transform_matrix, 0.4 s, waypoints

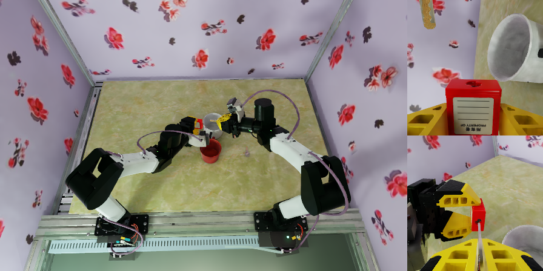R 338 -77 198, 35 89 -29, 87 -43 -25, 3. L 359 19 148, 80 -53 -29, -38 -8 -92, 38. Camera -162 -8 947, 51 -1 -86, -2 -100 0
right matrix: 0.345 0.870 0.352 0.338 0.166 -0.426 0.889 -0.077 0.924 -0.248 -0.291 0.198; gripper: 0.003
left matrix: -0.459 -0.384 0.801 0.359 -0.847 -0.084 -0.525 0.019 0.269 -0.920 -0.286 0.148; gripper: 0.038

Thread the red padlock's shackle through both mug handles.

right matrix: 0.297 0.905 0.306 0.340 0.167 -0.364 0.916 -0.065 0.940 -0.221 -0.260 0.207; gripper: 0.000
left matrix: -0.491 -0.301 0.818 0.361 -0.822 -0.152 -0.549 0.012 0.290 -0.941 -0.173 0.182; gripper: 0.000
